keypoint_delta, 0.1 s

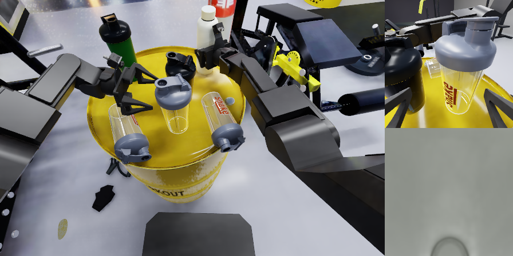R 45 409 595, -51 24 82, 85 0 53, 72. L -117 374 340, 98 17 -11, -12 0 -99, 99. Base. Camera 501, -1 86 51, 100 1 0

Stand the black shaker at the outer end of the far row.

R509485477493508483473511488 L478504527510497511495497521 B500500501
